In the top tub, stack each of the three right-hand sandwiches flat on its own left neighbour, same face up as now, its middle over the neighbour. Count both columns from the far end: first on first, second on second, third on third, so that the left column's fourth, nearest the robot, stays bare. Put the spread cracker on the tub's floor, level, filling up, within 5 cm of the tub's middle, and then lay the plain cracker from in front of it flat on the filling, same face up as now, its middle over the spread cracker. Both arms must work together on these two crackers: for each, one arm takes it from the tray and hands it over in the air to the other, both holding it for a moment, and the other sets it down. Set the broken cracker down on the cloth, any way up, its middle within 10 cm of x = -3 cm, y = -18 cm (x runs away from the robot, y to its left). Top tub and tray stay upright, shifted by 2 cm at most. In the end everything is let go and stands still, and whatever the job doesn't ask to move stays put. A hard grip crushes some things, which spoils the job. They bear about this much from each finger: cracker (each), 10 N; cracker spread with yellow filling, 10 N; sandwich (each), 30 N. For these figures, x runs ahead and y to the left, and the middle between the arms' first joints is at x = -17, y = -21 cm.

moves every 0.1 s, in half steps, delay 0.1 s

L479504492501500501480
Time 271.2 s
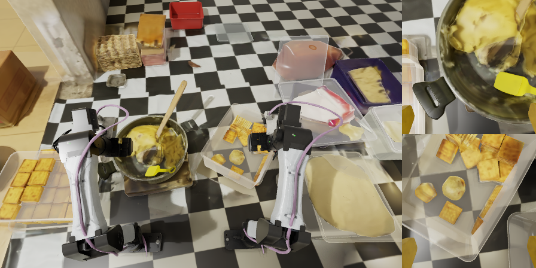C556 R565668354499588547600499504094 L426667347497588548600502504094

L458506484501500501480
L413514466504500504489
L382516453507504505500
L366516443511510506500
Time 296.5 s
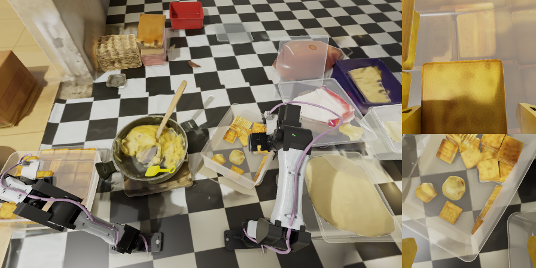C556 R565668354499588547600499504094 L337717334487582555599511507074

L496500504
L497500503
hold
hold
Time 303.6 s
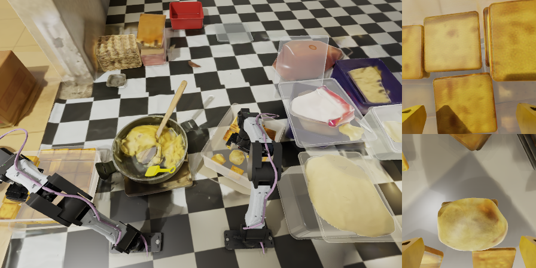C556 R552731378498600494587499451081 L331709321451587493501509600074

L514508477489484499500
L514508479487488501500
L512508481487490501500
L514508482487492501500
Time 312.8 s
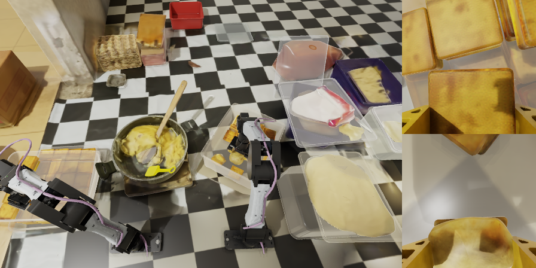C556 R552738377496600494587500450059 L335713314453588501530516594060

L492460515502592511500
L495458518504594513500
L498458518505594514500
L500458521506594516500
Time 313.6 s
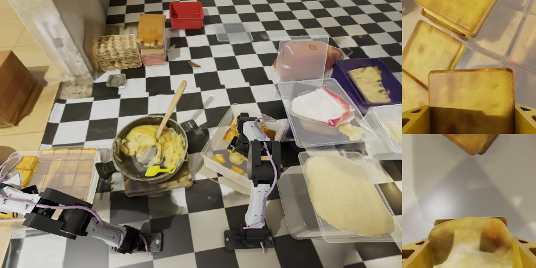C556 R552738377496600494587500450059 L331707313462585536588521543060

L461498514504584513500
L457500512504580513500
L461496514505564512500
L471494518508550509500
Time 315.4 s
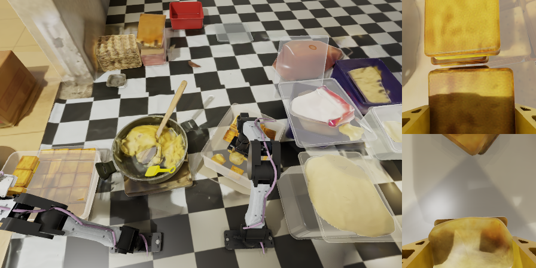C556 R552738377496600494587500450059 L319710315478582553596528497060

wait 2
R500496500
R500490500 L500498500
R500464500501502499500 L501498499500500503514
R500440500 L501498499500500503506
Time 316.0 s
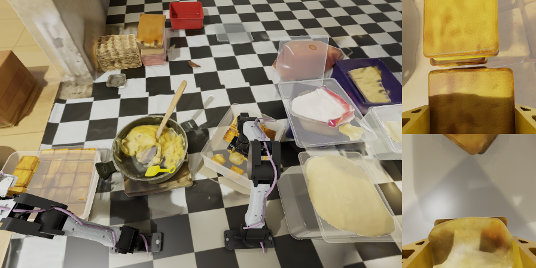C556 R552738377496600494587500450059 L319710315478582553596528497065

R500400500507508496500 L503498497
R500374497509514495500 L504498499
R499360490507516493500 L507478499
R502360485505518490500 L509460498
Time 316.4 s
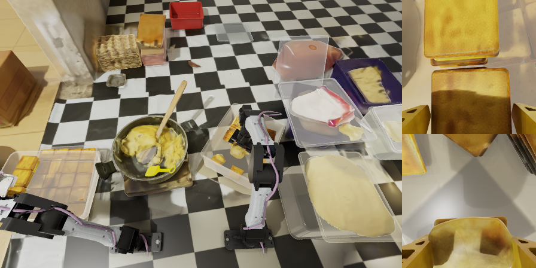C556 R552719380496600502584504446059 L318710315478581554596528497067

R489382473499518490500 L514440501500500500500
R472402458493518490500 L515426502
R441436440489514491500 L557434519506500492513
R420460429489514494500 L596448535512498484514
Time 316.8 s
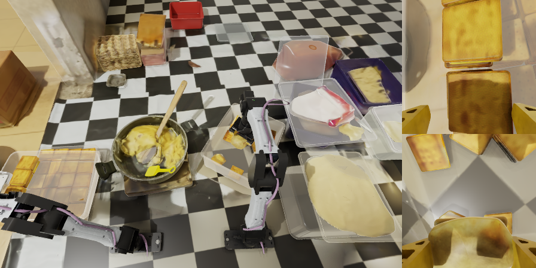C556 R548700378499600507580505441059 L318702316476580554595530497072

R402480421489514494500 L640454554522498477508
R394492421490514495500 L662446572528498477500
R391502421490516495500 L664440578532494479500
R392508425490518495500 L655440579535492482500
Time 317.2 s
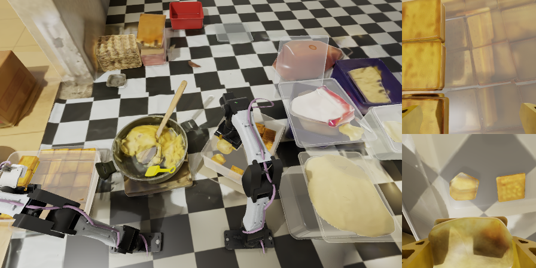C556 R531695368499600504580504440059 L340699323488579561599517499080

R397508431490518495500 L650450577536490481500
R403506434492518497500 L648456574536490481500
R421506445493518495500 L648462569533494483500
R433504455494518497500 L648464566530498486500
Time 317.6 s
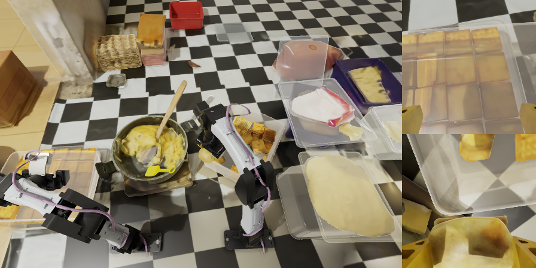C556 R510695355499600501578501437059 L370693337496568573600504501080

R455504471496516498500 L650470559527502489500
R468504483496512498500 L650476553525506491500
R483510491496510496500 L652482546520512495500
R492512497496506496500 L651486542519516497500
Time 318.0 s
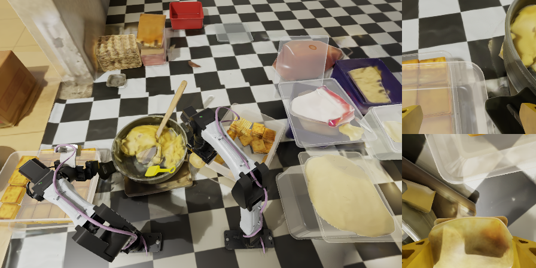C556 R504693351498600501575502433059 L397690346507560580600498493080

R496516498495504494500 L650492537516518499500
R497516500495502494500 L644500534511516501500
R497516500496502496500 L639502526510516502500
R497516500496500496500 L632500518510514502500
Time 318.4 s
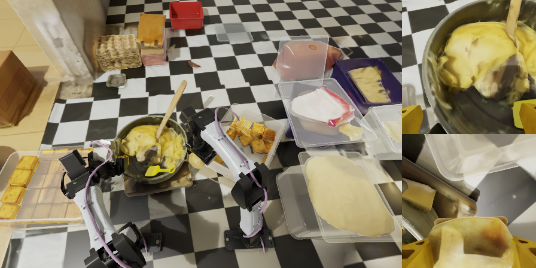C556 R504693351498600501573502432059 L427689352525555580596496472080

R499516501496500496500 L626500505513512502500
R499516501496500496500 L623498499513512502500
R499510501 L620496486514512501500
R500504500 L616492479516512499500
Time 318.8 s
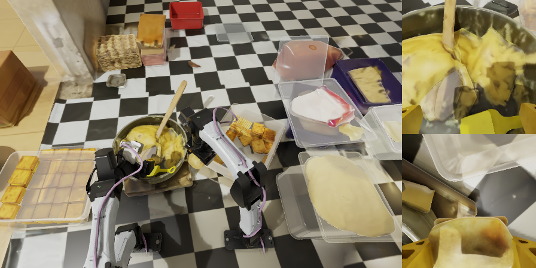C556 R504695351500600499573500432059 L451690350540553575590496456080

L614492468517514498500
L614490462516514497500
L609490466517512495500
L605492473516510494500
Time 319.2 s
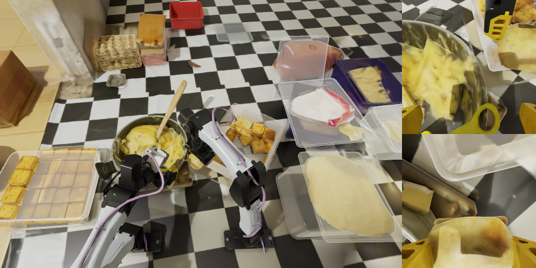C556 R503695351500600499573499432059 L479690340558549565576497435080

L585498496516502494500
L570498518516496494500
L550506544515488492500
L537510559513484494500
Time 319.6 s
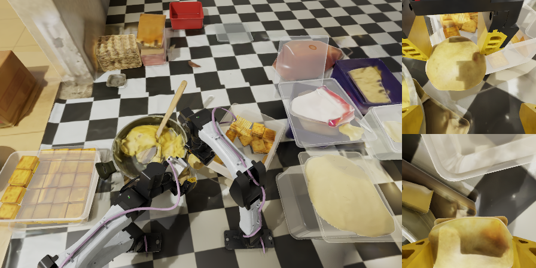C556 R503695351500600499573499432059 L495692336565548559568497426080

L527506562515484492500
L525496561516486491500
L519486548518488490500
L514480539516488491500
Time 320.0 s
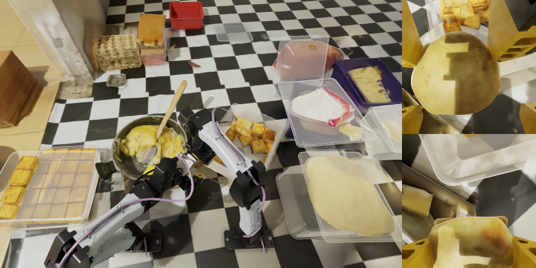C556 R504695352503600500573498432059 L500699343563550559570497429080

R494498497 L507470529518490490500
R494498497 L500470521516490491500
R496498498 L498472518515490492500
L496476517513490494500
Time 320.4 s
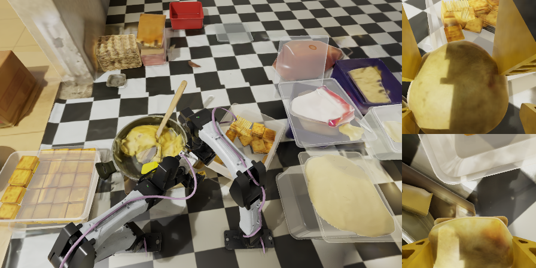C556 R504695351501600499573498432059 L501698345563548561570497429080

L495478515512490495500
L495478515512490495500
L495482512510492496500
L495486510507494496500
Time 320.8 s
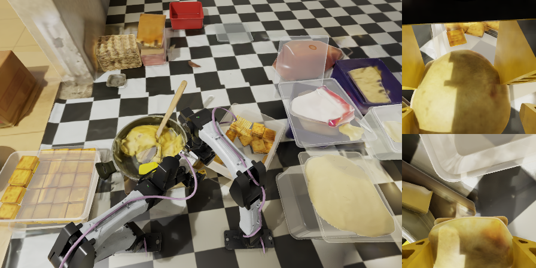C556 R504695351501600499573499432059 L501696346563545564572499430080

L494492505506496497500
L496498501
L496502498
L496504496
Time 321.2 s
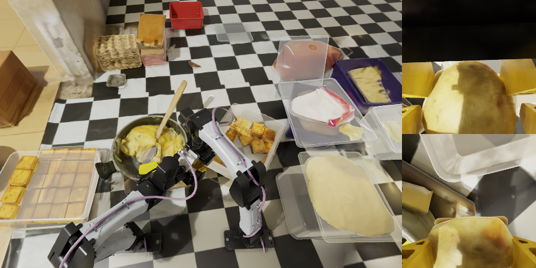C556 R504695351501600499573499432059 L501695347562542566573500432080

L499504496
L499504496
L500506497
L499506499
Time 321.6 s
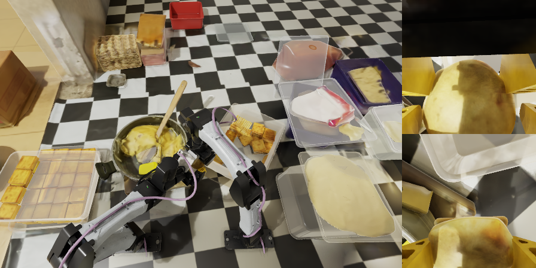C556 R504695351501600499573499432059 L501695347562542566573500432080

L500504497
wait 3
L497506500499500501495
L496508501499500501495
L497508503499500501495
L499506501500500500495
L500504500500500500495
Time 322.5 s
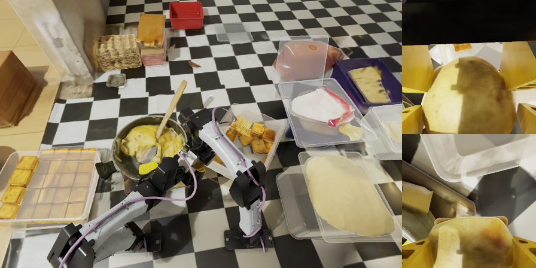C556 R504695351501600499573499432059 L501695347562543566573500432073

L500504500500500500495
L500500503500500500495
L500500503500500500495
L501500501500500500495
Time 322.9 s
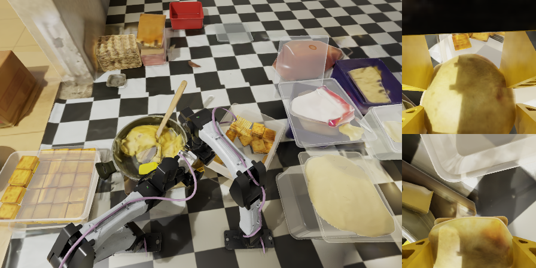C556 R504695351501600499573499432059 L500696347561543566573500432066

L501500501500502500495
L501500501500502500495
L503500500500502500495
hold
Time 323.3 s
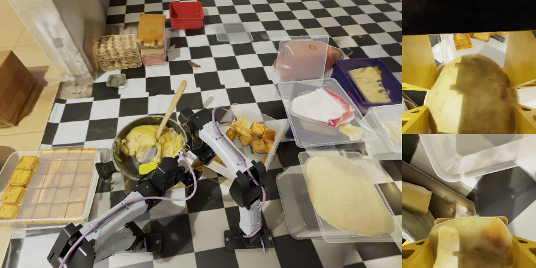C556 R504695351501600498573498432059 L500696347561543566574500432061

hold
hold
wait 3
R499500501503500503515
R499500501506500503515
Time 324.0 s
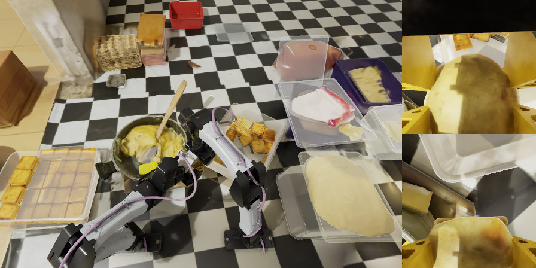C556 R504695351501600499573499432065 L500696347562543566573500432059

R499500499504500504509
R502504496
R502508496 L492494494
R502512496 L486492488
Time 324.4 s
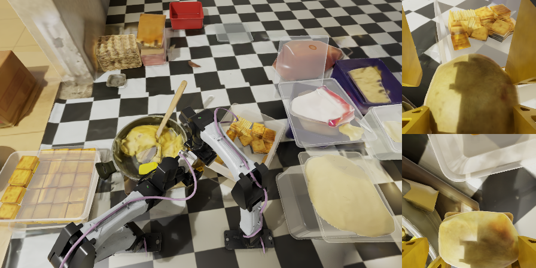C556 R503694352498600503573503432073 L501696347562543565573500431059

R502512496 L465486470
R502510496 L447480453
R502506496 L417482462500488500500
R503506494 L396490478496480504500
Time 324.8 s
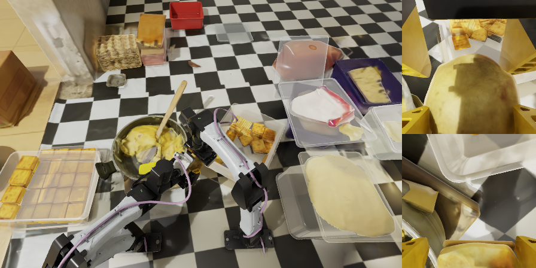C556 R503695352498600502573503432073 L495691342563540567573500432059

R534504505496494496500 L369508510488466508500
R566504513495490494500 L353518531484458509500
R608506527497484494500 L344516539484454509500
R637504533500480494500 L345502540487456506500
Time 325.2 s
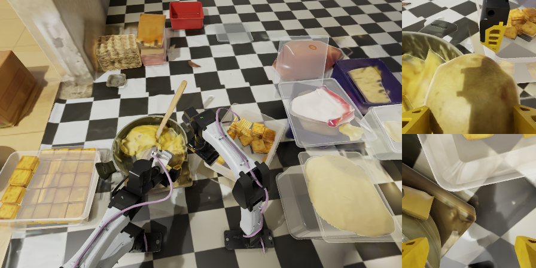C556 R511697354500600500575500434073 L470692347544545578587499452059

R645502536503474494500 L348486532493456504500
R642502541506468495500 L351482526494456503500
R638508543506466495500 L354486511494454503500
R635514542506464495500 L353490501496452501500
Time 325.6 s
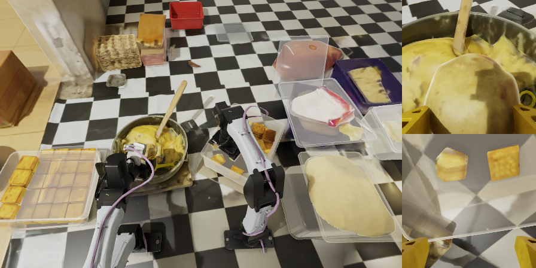C556 R535697360500600501579500439073 L443690353519549585598499479059

R613528533504466496500 L349490485496448501500
R591540523504468496500 L346492475497446500500
R552564510500474497500 L345486465500444503500
R527578503501480499500 L342488459500442503500
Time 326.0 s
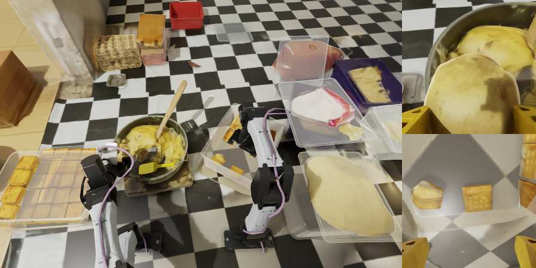C556 R552705363501600499585499448073 L416692349491552585599498512059

R504588496501488501500 L342490456500440503500
R496594496503492503500 L338486458500438503500
R492590500506498503500 L334480459503436506500
R490586504507498505500 L325476458504432507500
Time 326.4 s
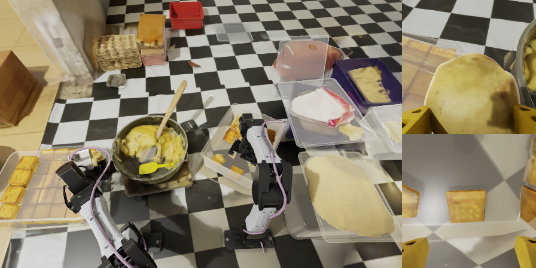C556 R552721358501600494588496453073 L391695342466556575590497542059

R488570508507500505500 L330480454505434509500
R488560511507500505500 L334486453505434509500
R489544512506500503500 L355504453505442512500
R490536509 L372518454505450512500
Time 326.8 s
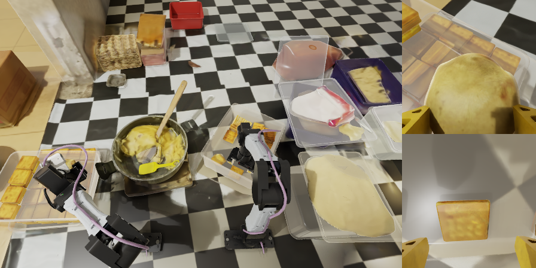C556 R552730357500600496588498453073 L367698335446558561574498568059

R491524508 L398534455506460513500
R491518505 L417552456505466512500
R493516501 L441556462505474509500
R493516498494502503500 L451546469505478509500
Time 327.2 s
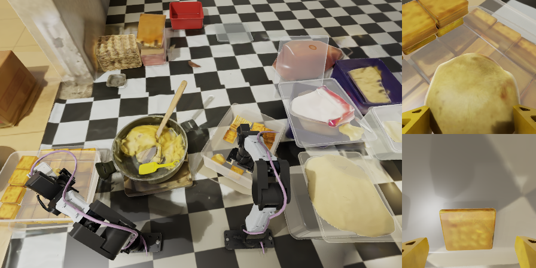C556 R551731358500600499588500453073 L356709329437558552563498578059

R493516495493502504500 L460518477505484512500
R493516495493502504500 L467502484505486512500
R494512497 L478492488504488510500
R497506497 L484494488504490507500
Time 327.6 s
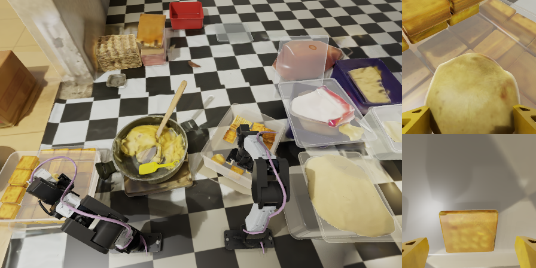C556 R551733358499600496588500453073 L352712328434555551561499580059

L489500488501490504500
L491502487501490501500
L491504487501490501500
L492504488501490501500
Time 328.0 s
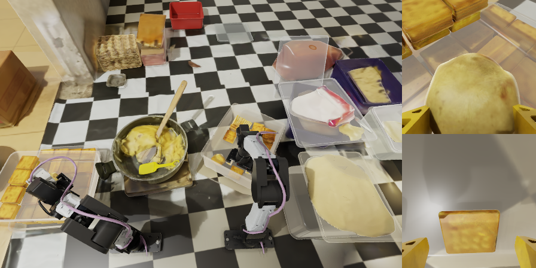C556 R551733358498600496588500452073 L351711328433554551560499580059

L494504487500492500500
L495502491500494500500
L496500496
hold
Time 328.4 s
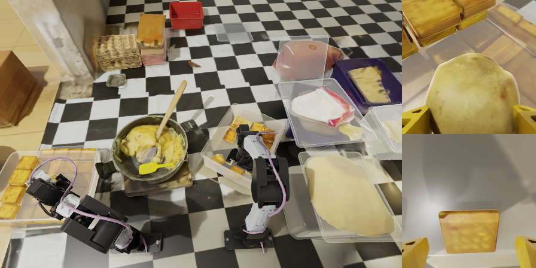C556 R551733358498600496588500452073 L350712326431554549557499582059

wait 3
R500506500
R500512500
R499518499500498500500
R499516501
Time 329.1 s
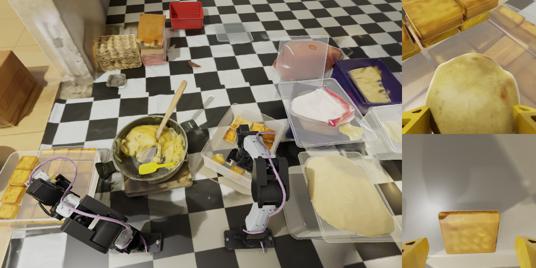C556 R551734358498600496588499452073 L350712326431553548557499582059

R499516501 L501502501
R498516504 L501504501
R497520503 L503506500
R497522503501496499500 L501508501
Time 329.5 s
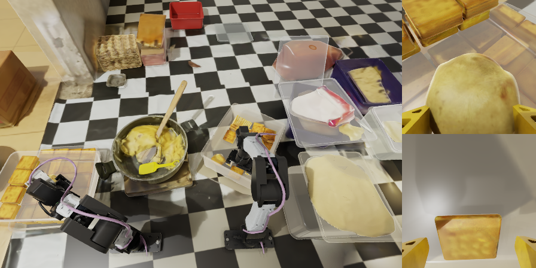C556 R551737357498600495588499452073 L350712326431554548557499582059

R497522503 L500510500
R498518504 L499510501
R500518506 L499512501
R500512506 L497510503
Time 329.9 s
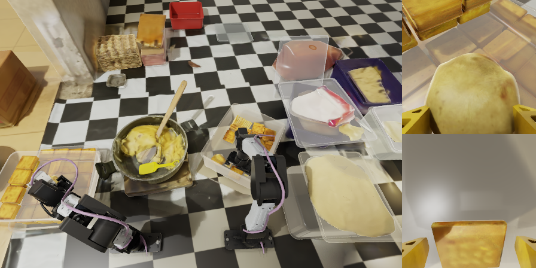C556 R550739357498600495588499453073 L351715326431555548557499582059

R501508504 L497510503
R500506503 L497508503
R501504501 L497508503
R500504500 L497508503
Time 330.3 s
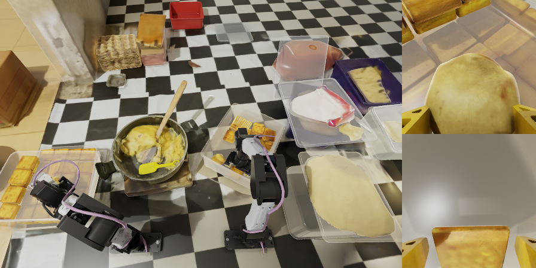C556 R550740358498600496588499453073 L351717326432555548557499582059

L497508503
L500512503
L501516501
L503516500
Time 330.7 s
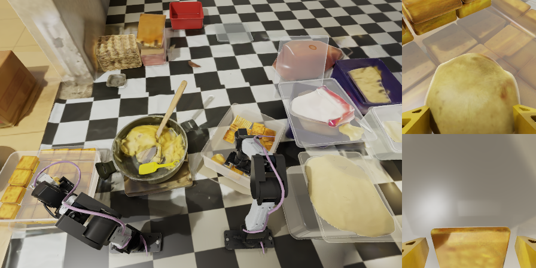C556 R550740357498600496588499453073 L350718326430552549557499582059

L504514499
L504514499
L506514497
L506514497
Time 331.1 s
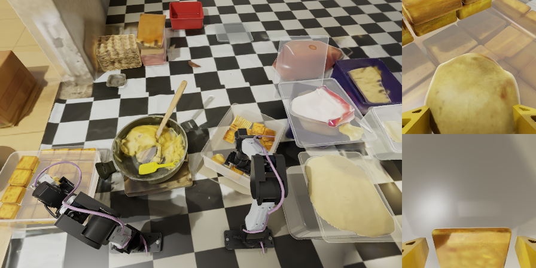C556 R550740358498600496588500453073 L350718326430552549557499582059

L507514499
L507512499
L506512497
L506512497
L506512497
L506512497
L506510497
L506510497
L504510499
L503510497
L500500500500500500500
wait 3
R500500500500500500495 L500500500500500500522
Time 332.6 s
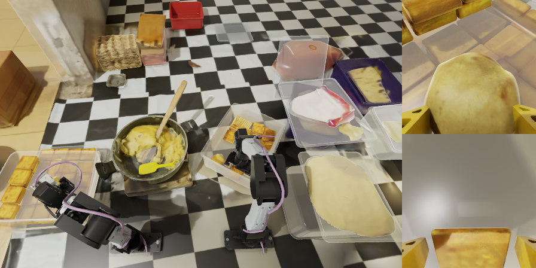C556 R550740358499600496589499454073 L350718326430552549557499582059

R500500500500500500495 L500500500500500500522
R500500500500500500495 L496494501501500501513
R500500500500500500495 L496494501
R500500500500500500495 L496494501
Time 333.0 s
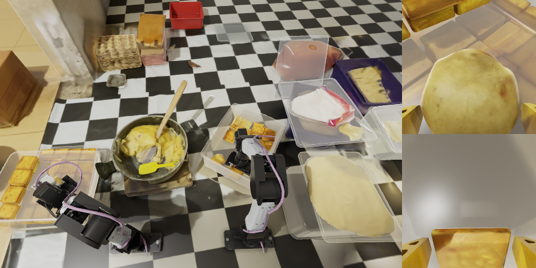C556 R550740358499600496589499454066 L350719326430553549557499582080

R500500500500500500495 L497494503
R500500500500500500495 L497494503
R500500500500500500495 L496494501
R500500500500500500495 L497494500
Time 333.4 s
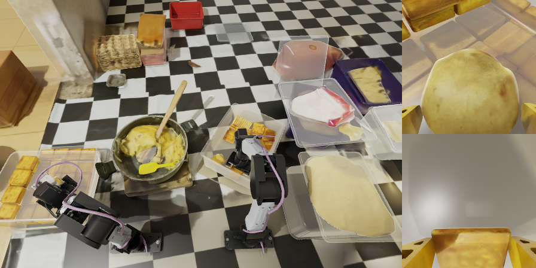C556 R550740358499600496589499454060 L350719326430553549557499582080

L497494500
L497494503
L497494503
L499494501
L497494500
